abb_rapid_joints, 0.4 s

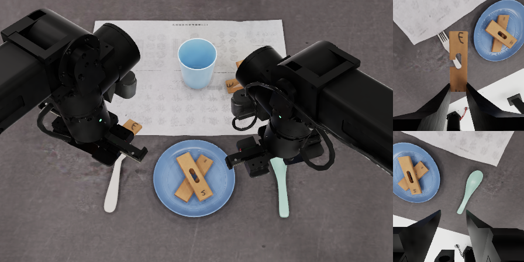R joints 34 94 75 -72 0 14, 239 -144 106, -2 0 -100, 33 -94 0, 45. L joints -36 100 88 -82 1 -3, 246 128 134, -6 1 -100, -52 -85 3, 27. Camera -7 -15 712, 45 -1 -89, -1 -100 1
T_ROB_R: MoveAbsJ [33.8,93.6,75.4,-71.8,0.1,14.4], vmax, fine, tool0;
T_ROB_R: g_MoveTo 44.9;
T_ROB_L: MoveAbsJ [-35.7,99.8,88.4,-81.9,1.2,-3.2], vmax, fine, tool0;
T_ROB_L: g_MoveTo 26.9;

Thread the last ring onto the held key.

T_ROB_R: MoveAbsJ [46.7,110.8,89.0,-68.1,0.7,18.7], vmax, fine, tool0;
T_ROB_R: g_MoveTo 46.2;
T_ROB_L: MoveAbsJ [-20.7,90.7,82.4,-81.2,7.6,52.1], vmax, fine, tool0;
T_ROB_L: g_MoveTo 0.6;
